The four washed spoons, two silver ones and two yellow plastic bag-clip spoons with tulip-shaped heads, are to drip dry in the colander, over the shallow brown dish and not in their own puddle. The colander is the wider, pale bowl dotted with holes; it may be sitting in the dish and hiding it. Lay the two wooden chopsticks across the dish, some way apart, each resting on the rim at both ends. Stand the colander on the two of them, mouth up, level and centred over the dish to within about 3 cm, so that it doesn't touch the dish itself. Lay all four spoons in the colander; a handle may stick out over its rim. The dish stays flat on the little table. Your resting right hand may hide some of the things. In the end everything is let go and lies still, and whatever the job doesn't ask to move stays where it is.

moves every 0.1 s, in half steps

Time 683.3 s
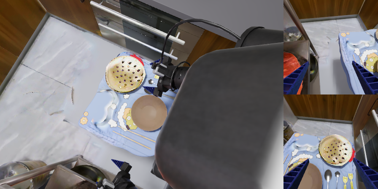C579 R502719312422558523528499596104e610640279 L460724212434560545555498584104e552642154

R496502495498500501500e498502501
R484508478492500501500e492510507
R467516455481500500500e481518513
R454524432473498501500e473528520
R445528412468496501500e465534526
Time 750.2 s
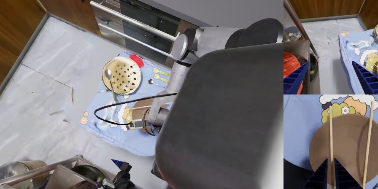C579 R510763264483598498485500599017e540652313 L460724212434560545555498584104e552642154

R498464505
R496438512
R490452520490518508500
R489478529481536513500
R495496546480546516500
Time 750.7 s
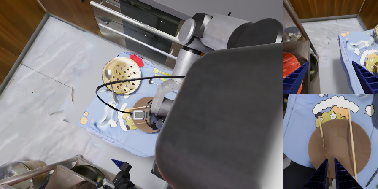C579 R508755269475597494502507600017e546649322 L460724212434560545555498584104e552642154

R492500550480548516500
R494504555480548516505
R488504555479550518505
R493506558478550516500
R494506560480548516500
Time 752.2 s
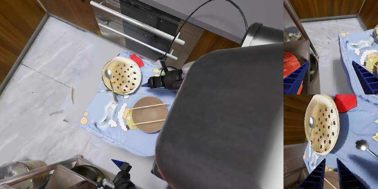C579 R499757310429570512571570510028e589653300 L460724212434560545555498584104e552642154

R498518541485540512500
R494524543486534509500
R494526536488530509500
R492526526489528510500
R498518513493516505500
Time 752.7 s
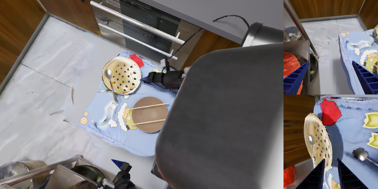C579 R498762317428565524563576484030e581658289 L460724212434560545555498584104e552642154

R501506508
R501500504
hold
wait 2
R488510507
R477520513
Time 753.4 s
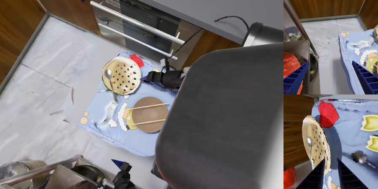C579 R497764318429566524564575483030e578659289 L460724212434560545555498584104e552642154

R470522511
R476522509
R483516506
R487510505
R494504500498502501471
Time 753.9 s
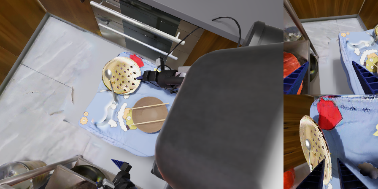C579 R492768320429566525564575483024e569661291 L460724212434560545555498584104e552642154

R496500499498502501471
R497500499500500500483
R502502499500500500489
R502502499500500500489
R502502499500500500490
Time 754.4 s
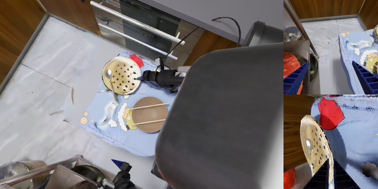C579 R491768320428565524563576483012e569661291 L460724212434560545555498584104e552642154

R502490499501500502490
R501480497501502504490
R504468499502500506491
R506462498501500508492e548490498
R506454494501496508492
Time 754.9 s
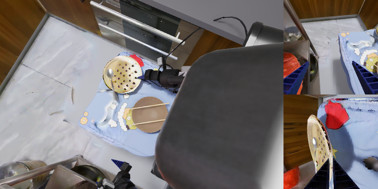C579 R493761320425561525559579484009e577659290 L460724212434560545555498584104e552642154

R507454485502492506492
R515454482501490504492
R516454479501488504492
R516458479501488504492
R513462478501490504492
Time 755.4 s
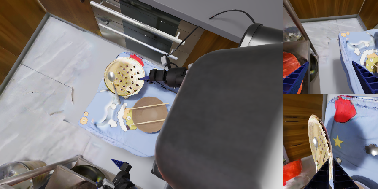C579 R497751316422559519558581490009e590655292 L460724212434560545555498584104e552642154

R508478487
R501492496
R498496501
R498496501
R497498499
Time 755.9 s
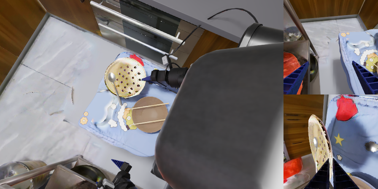C579 R498749315421559518558581491009e593653292 L460724212434560545555498584104e552642154

hold
hold
R496498499
R496498499
R497498499
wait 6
R510496486498494501492
R521496471499490503492
R537498457499486503492
R545498448498484501492
R549498446500482500492
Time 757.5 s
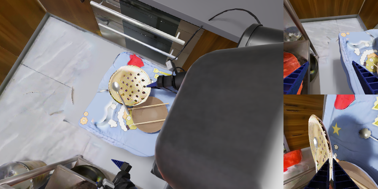C579 R505748305418557509557582496009e597651292 L460724212434560545555498584104e552642154

R546496445499480503492
R546496445499480504492
R549498448499482503492
R549500446498482501492
R547500447501482502492
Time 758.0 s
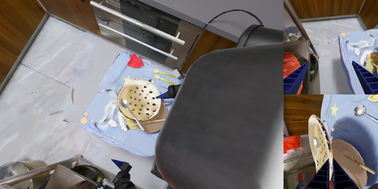C579 R516746290416554494554584506009e602647292 L460724212434560545555498584104e552642154

R531500468500490500492
R527504475498490501492
R526502472499486503492
R524506479500490500492
R517508483
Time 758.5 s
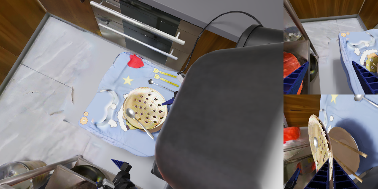C579 R522747283416553486552585510009e603646292 L460724212434560545555498584104e552642154

R517512483500496500492
R517512481
R511508490
R507508491
R508510493500498500492
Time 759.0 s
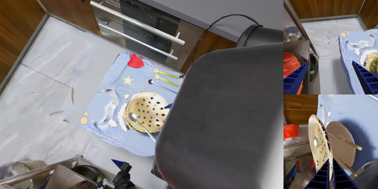C579 R525749280416552484551585511009e602647290 L460724212434560545555498584104e552642154

R506510494
R505508496
R504508494500498500492
R505508496
R503506497
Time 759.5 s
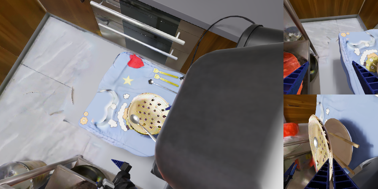C579 R526751278417552483551585512009e601649289 L460724212434560545555498584104e552642154

R502504499
hold
hold
hold
R501504502
R501506504
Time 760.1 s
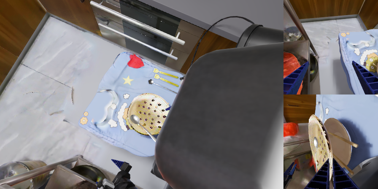C579 R526751278417552483551585512009e600649289 L460724212434560545555498584104e552642154

R503508508
R502506506
R502508506
R501510504
R500508506
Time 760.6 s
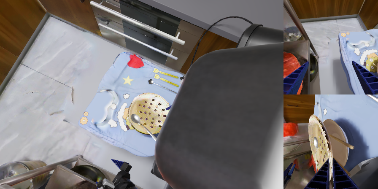C579 R527753279417552483551585512009e598651290 L460724212434560545555498584104e552642154

R501506502
R501508502
R501508502
R499508503
R499506503
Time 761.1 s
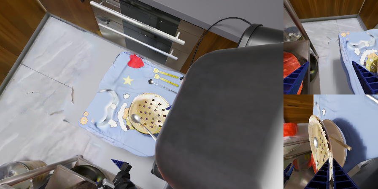C579 R527755279417552483551585512009e595652290 L460724212434560545555498584104e552642154

R499506503
R501506502
R500506500
R501506502
R501506502
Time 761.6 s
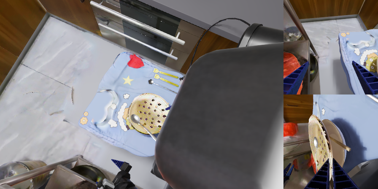C579 R527756279416552483551586512009e594653290 L460724212434560545555498584104e552642154

R501506504
R500500500
hold
hold
R503502501
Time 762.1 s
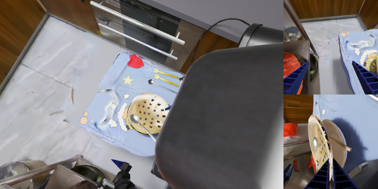C579 R526756279416552483551585511009e593653289 L460724212434560545555498584104e552642154

R503502501
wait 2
R503506501
R503508501
R502508499500500500516
R500506500500500500516
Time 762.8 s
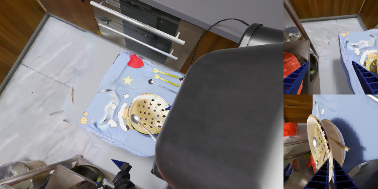C579 R527757279416552482550586512017e592654290 L460724212434560545555498584104e552642154

R501502502500500500513
hold
hold
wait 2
R507496502
R514492503
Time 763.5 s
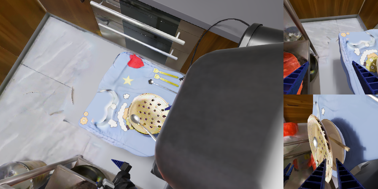C579 R527756279416551482550586512024e593653290 L460724212434560545555498584104e552642154

R531484508
R541478508
R541466508
R534456507
R520460501505492492500
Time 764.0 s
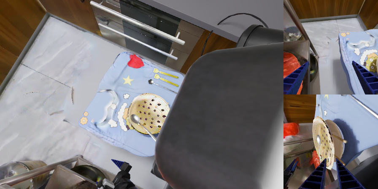C579 R536749281417553482552585513024e603646293 L460724212434560545555498584104e552642154

R508468497508486482500
R477468483513478476500
R461472469515472471500e511456602
R434476452516470473500
R419488440515470471500
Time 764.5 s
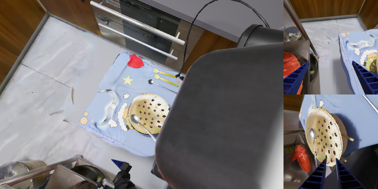C579 R528745276439575477568565534024e603637313 L460724212434560545555498584104e552642154

R412490432515470471500
R420494437517468470500
R419494440517466470500
R414496444517468470500
R424498455518470472500
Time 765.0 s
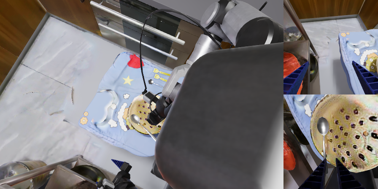C579 R508744261470593477571538559024e558645330 L460724212434560545555498584104e552642154

R439502467518472472500
R457514481510486486500e421508463
R464522490e474514469
R491520499
R495506498
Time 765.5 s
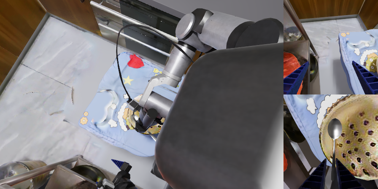C579 R500747257480596480568528567024e541647323 L460724212434560545555498584104e552642154

hold
hold
hold
R494518502496500506495
R489536504490502512495
R497540510494502506495
